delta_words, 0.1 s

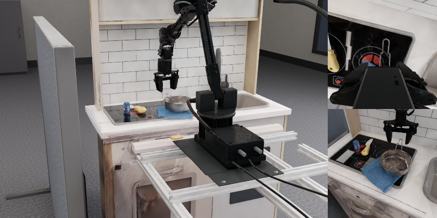R 11 321 1261, 0 100 0, 83 0 56, 45. Camera 454, 0 30 95, 100 0 0

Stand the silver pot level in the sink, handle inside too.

R right 1 down 9 tipaway 0 open 1
